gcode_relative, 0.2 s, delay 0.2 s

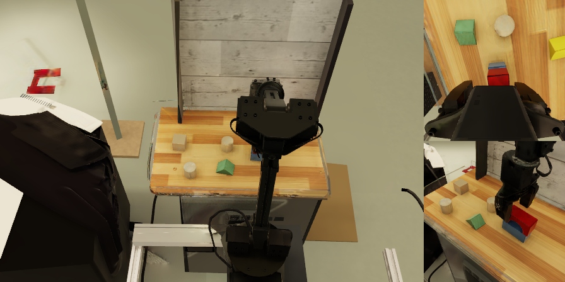R 265 -24 75, 0 0 -100, 98 -20 0, 55. Camera -298 70 809, 60 2 -80, 2 -100 0

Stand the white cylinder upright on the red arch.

G91 G1 X-7.7 Y24.9 Z-4.3 A0.0 B0.7 C-4.8 S55.8
